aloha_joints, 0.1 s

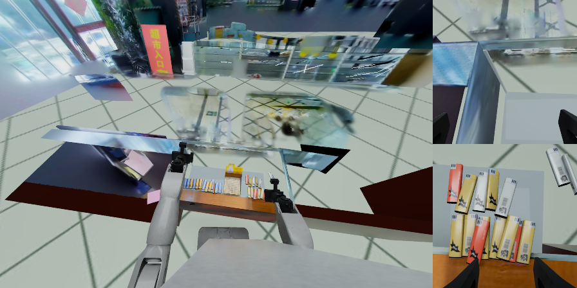R joints 29 -5 -3 107 -7 -46 -2, 371 -277 168, 54 -4 -84, -6 -100 1, 44. L joints -6 10 0 -97 0 39 0, 596 293 277, 79 9 -61, -2 -99 -17, 89. Torso joints -30. Base. Camera 160 60 1003, 58 1 -81, 1 -100 -1
[-0.102, 0.169, -0.008, -1.689, 0.000, 0.684, -0.006, 0.99, 0.499, -0.082, -0.060, 1.867, -0.117, -0.803, -0.034, 0.49, -0.030, 0.000, 0.000, 0.000]

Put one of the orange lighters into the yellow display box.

[-0.102, 0.169, -0.009, -1.689, 0.000, 0.684, -0.006, 0.99, 0.463, -0.002, -0.059, 1.774, -0.110, -0.793, -0.105, 0.51, -0.030, 0.000, 0.000, 0.000]
